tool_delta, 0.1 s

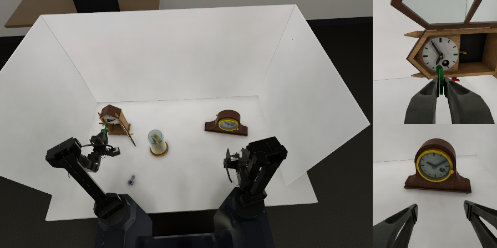R 230 942 427, -3 33 94, 100 0 3, 66. L -465 936 539, 5 6 100, -3 100 -6, 5. Camera 1092, -2 85 53, 100 2 0

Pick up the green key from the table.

R500500500500500500501 L496521516505497496495
